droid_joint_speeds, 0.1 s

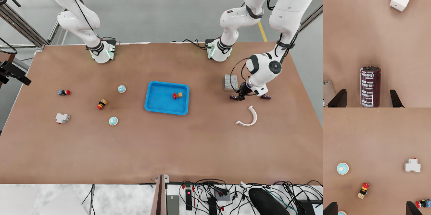R joints 2 -4 -3 -90 -1 94 4, 563 -545 521, 14 -2 -99, -8 -100 0, 88. L joints 7 8 1 -153 -1 160 -62, 413 596 55, 0 0 -100, 95 -32 0, 60. Camera 816 24 948, -33 -1 -94, 0 100 -1

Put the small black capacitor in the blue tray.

[0.00, 0.00, 0.00, 0.00, 0.00, 0.00, 0.00, 0.00, 0.00, 0.00, 0.00, 0.00, 0.00, 0.00, -0.01, 0.32]
